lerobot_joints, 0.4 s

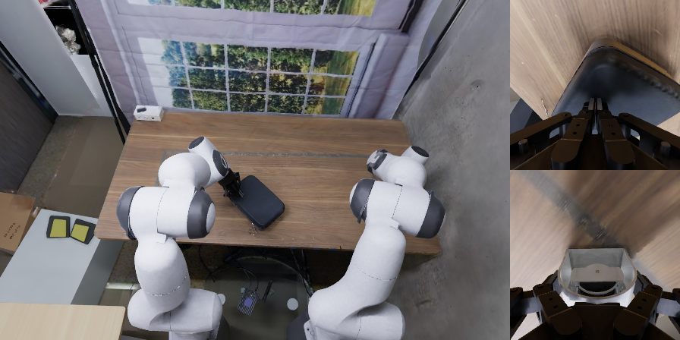R joints -10 32 -20 -112 17 126 -39, 486 -500 47, -20 17 -96, -72 -69 3, 77. L joints -1 16 -6 -129 -37 132 -97, 492 110 97, -15 -45 -88, 96 -28 -2, 1. Camera -112 33 1251, 53 1 -85, 3 -100 1
{"right_j1.pos": -9.6, "right_j2.pos": 31.6, "right_j3.pos": -20.1, "right_j4.pos": -112.3, "right_j5.pos": 16.9, "right_j6.pos": 125.6, "right_j7.pos": -38.7, "right_grip.pos": 90, "left_j1.pos": -0.9, "left_j2.pos": 16.1, "left_j3.pos": -6.1, "left_j4.pos": -129.0, "left_j5.pos": -36.7, "left_j6.pos": 132.3, "left_j7.pos": -97.3, "left_grip.pos": 2}

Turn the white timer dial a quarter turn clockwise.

{"right_j1.pos": -11.1, "right_j2.pos": 28.2, "right_j3.pos": -20.2, "right_j4.pos": -110.1, "right_j5.pos": 17.8, "right_j6.pos": 118.6, "right_j7.pos": -38.2, "right_grip.pos": 43, "left_j1.pos": 0.2, "left_j2.pos": 10.5, "left_j3.pos": -6.2, "left_j4.pos": -132.3, "left_j5.pos": -43.5, "left_j6.pos": 132.1, "left_j7.pos": -97.8, "left_grip.pos": 54}
